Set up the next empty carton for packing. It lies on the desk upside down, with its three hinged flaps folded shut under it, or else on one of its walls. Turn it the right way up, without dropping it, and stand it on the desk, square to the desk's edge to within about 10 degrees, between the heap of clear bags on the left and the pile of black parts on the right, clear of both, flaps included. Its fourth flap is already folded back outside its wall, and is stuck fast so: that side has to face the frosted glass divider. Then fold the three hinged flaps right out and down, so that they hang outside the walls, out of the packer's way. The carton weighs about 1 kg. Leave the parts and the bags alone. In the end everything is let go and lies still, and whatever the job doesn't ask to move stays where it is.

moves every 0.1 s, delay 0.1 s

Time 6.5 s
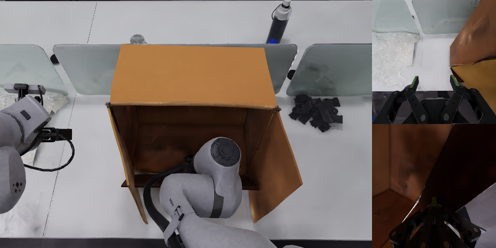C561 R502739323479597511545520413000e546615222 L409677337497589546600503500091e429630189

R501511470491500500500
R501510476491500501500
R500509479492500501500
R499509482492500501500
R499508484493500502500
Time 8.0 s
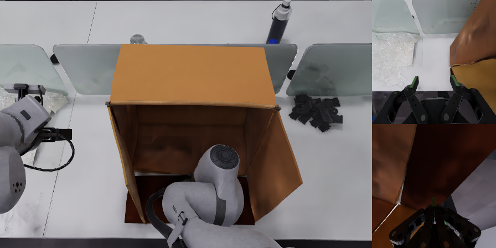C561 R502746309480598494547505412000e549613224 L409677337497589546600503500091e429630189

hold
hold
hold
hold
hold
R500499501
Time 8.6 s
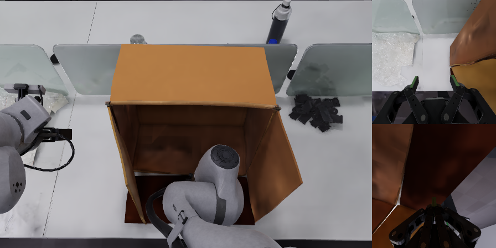C561 R502747308479598493546504411000e548613224 L409677337497589546600503500091e429630189

R499498501
R499498501
R499498501
hold
hold
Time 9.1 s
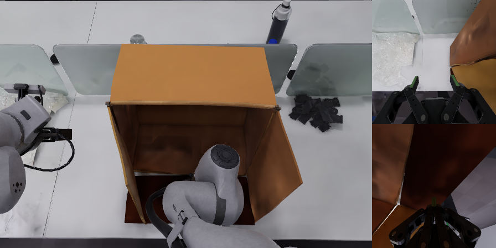C561 R502747309479598494546504412000e548613224 L409677337497589546600503500091e429630189

hold
hold
hold
R500486503503499502500
R501471505506499503500
R501457507510499504500
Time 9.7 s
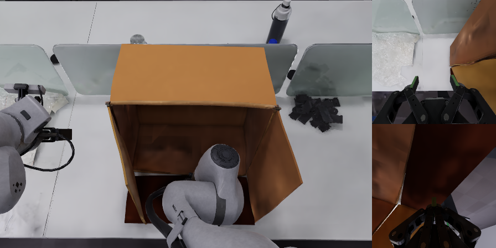C561 R502744310478597495546505412000e549615220 L409677337497589546600503500091e429630189

R502463505509499502500
R505462503511499501500
R509461502511499501500
R510456504512500502500
R511465502509501501500
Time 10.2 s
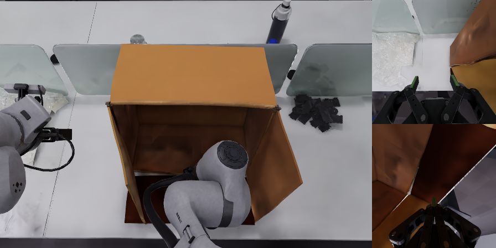C561 R500730312474596504548517414000e552620207 L409677337497589546600503500091e429630189

R512464502510501501500
R513462503510501501500
R513457504511501501500
R513467502508501500500
R513466502508501500500 L501496506499501496488
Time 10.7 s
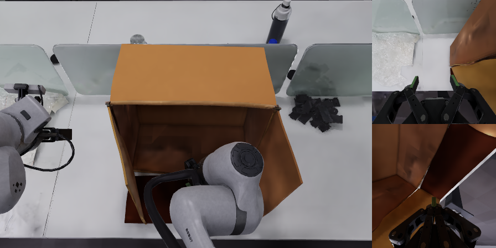C561 R500713315468593518548532418000e558629194 L409677337497589546600503500091e429630190

R515465503508501500500 L503492511498502492488
R515459505508501501500 L504488517497503488492
R514468503506501501500 L505489516496504489500
R514467503505499501500e509513487 L507488518495504488489
R515464504504498501500e507509491 L508487519494505487489
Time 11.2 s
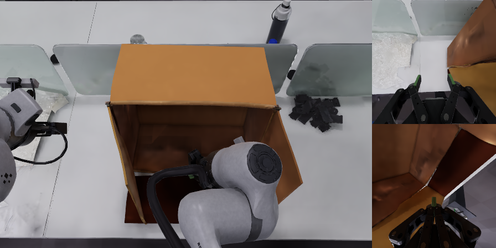C561 R502700317465590527547541422000e561635187 L409675341506589545600494499079e425626194

R516458506505496501500 L509485520494505486489
R514466507503497500500 L507488516495505489500
R516466508502496501500 L507487517495505488488
R519465510501494500500 L508486517495505487488
R522460512501493501500 L508484519495505485492
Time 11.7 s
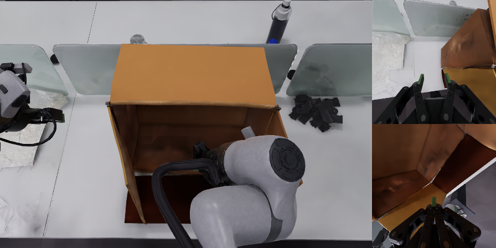C561 R505686318460587529550547427000e563638184 L411671347520589541598480496055e420619202

R520469512500495500500 L506487515496504489500
R521469513499494500500 L507487516496505489489
R523468513497493500500 L508486517495505488489
R525463515496491500500 L509484518495506486489
R522472516496493500500 L507486516496505488500
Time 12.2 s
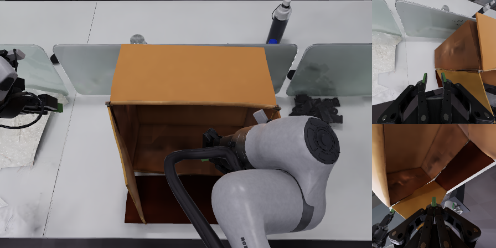C561 R510673320456585528554550433000e564635186 L412668352532587537594468494045e415615209

R523472519496492501500 L507487517496505488492
R525472520495491501500 L508487517496505487492
R529468521495489501500 L510486519495505486494
R525475520495492501500 L508488515496504489500
R528478525496492502500 L508489517496505489493
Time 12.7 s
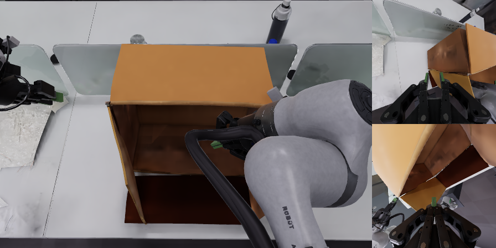C561 R516657323449583521560552440000e566627193 L414664358547582532588453493036e410611219

R531480528497491502500 L510489517496505488493
R537478531497490503500 L511488519496506486500
R532484527497492502500 L508490516497505489500
R534488531498493504514 L508490517497505489495
R537492535500492505500 L510490517496505488495
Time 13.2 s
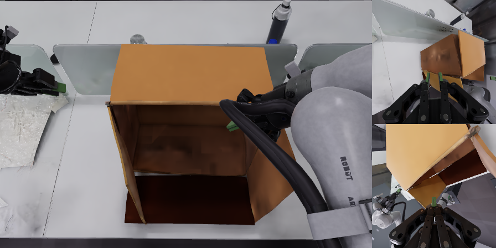C561 R524647329441579516563557447003e570619201 L417662363559576527580441491028e408608229

R541493538501491507500 L512489519496505486500
R535498532499493505491 L509491516497504490500
R534502535500494506493 L509492517497504490500
R534505537501494508500 L511491517497505488500
R537505541502493510500 L513491519497505486500
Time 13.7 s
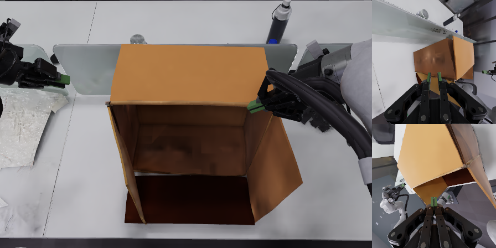C561 R535643337434573514562565455006e573614210 L420661368569569523572431491024e408606238

R529506534501495509500 L509493516497505490500
R529508537501494509500 L510494517497505490494
R529509539502494510500 L512493518497505489494
R533509542503493512500 L513493520497505487500
R527511537501495509500 L510495517498504490500
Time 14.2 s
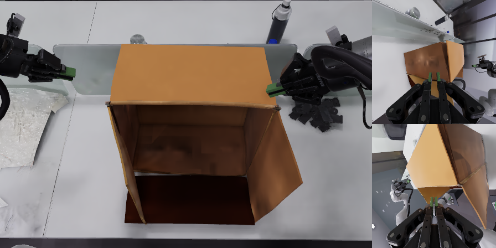C561 R547641347423562514555576467007e578609221 L425659374580557517559420492018e410605250

R528514540501494510506 L511496518498504490500
R527515542502494511506 L513495519497505489500
R530515546503493513505 L515494520497505487500
R532520551503493514500 L515497523497505486500
R532524555503493514500 L517499525496506486500
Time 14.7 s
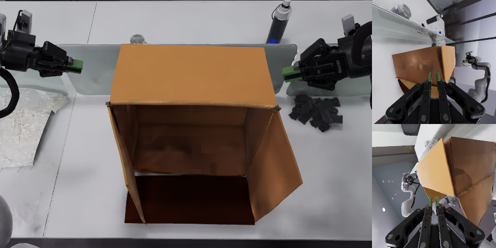C561 R557640358412547512543587478014e582605236 L430658380589544512545411493018e414606264

R528526553503494513500 L515500524497505487500
R522532555503494513500 L515501525497506487500
R517535556503494514500 L515500525497506486500
R513536551502494512500 L512500522497505487500
R507542551502495512500 L512500522497505487500
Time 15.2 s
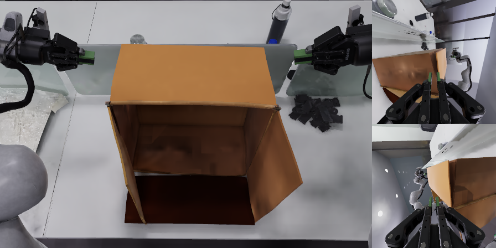C561 R564642373404525509524596490014e585605258 L437659388596528506528404496018e420610280

R502545550502495512500 L513500521497505487500
R500546547501496511500 L513498520497505487500
R501541536499497507500 L509498515498504490500
R502539531499498506500 L507497513498504491500
R503535527499498505500 L505494511498504492500
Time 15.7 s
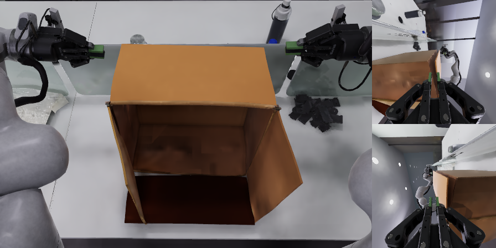C561 R563650385401509505509600498014e587609277 L442661394599514502514401498018e422616292

R502534525498499505500 L505492509498503492500
R501534523497499504500 L505493509498503493500
R501534521497499503500 L504493507498503494500
R500533519497499502500 L504493506498503495500
R501532518496499501500 L503493505498502495500
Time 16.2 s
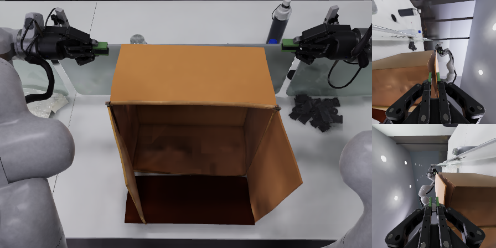C561 R562653391400501504501600502014e587613286 L444661397600507499507400499018e423619297

R500531517496499501500 L503493505498502495500
R500531516496499501500 L503493505498502495500
R500531515496499501500 L502493504498502495500
R501530512496499500500 L501493503498502496500
R502529510495499499500 L500493502498502497500
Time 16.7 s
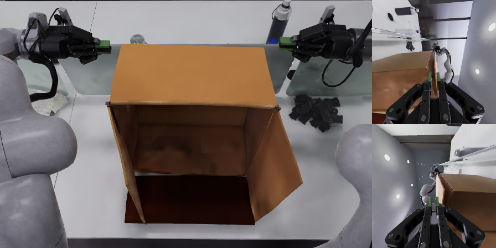C561 R562654394400497503497600503014e588615290 L445661399600504499504400500018e423621299

R502527509495499499500 L500492501498502498500
R502526508494500499500 L499492500
R501526508494500498500 L500492500
R501527508494500498500 L499494500
R500524507495500498500 L500497501
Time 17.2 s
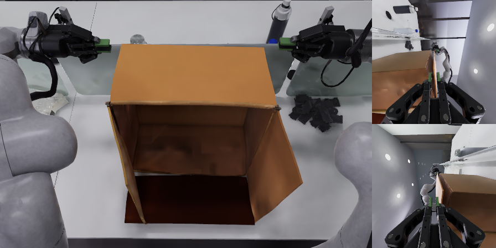C561 R562657394400496503496600502014e588617292 L445660399600503497503400501018e422621300

R500518506496500498500
R500510504497500498500
R500503502
hold
R500498499
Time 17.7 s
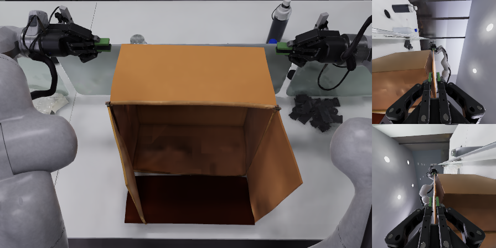C561 R562662396400497502497600499014e589619295 L445660399600502497502400501018e422622301

R500499498
R500500497
R500500497
R499499497
R499498498
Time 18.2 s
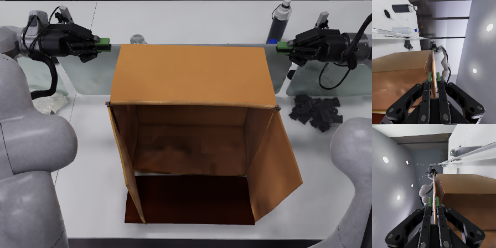C561 R563662396400498502498600498014e589619295 L445660399600502497502400501018e422622301

R499498498
R499499498
R499500498
R499501498
hold
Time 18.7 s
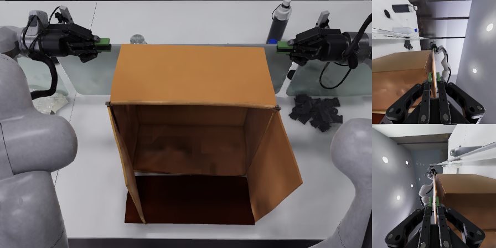C561 R563661396400498502498600498014e588618294 L445660399600502497502400501018e422622301

hold
hold
hold
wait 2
R492502504501500500508 L507502502
R484504507501500500508 L514504504
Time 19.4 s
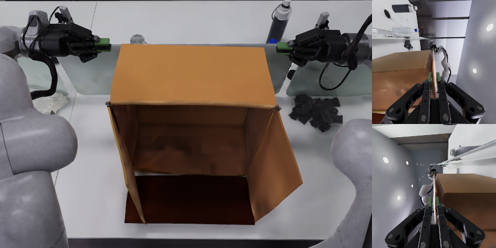C561 R562661396400498503498600498016e588618294 L445660399600502497502400501018e422622301

R479503507501500500505 L520504505
R476502506 L525505505
R476500502 L526504503
R477498500 L526504500
R479496493 L524501492
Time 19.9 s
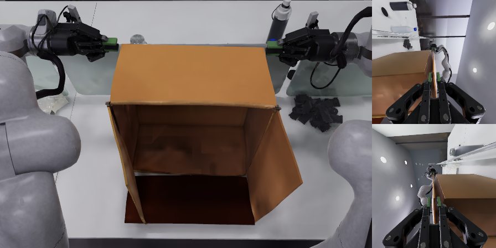C561 R554663397400500501499600498021e587617293 L452661400600502495503400501018e424621300

R482495489 L521500485500497499500
R487496489 L515499485500497499500
R491496487 L510500482501497500500
R494498487 L507501481
R495499487 L506503480
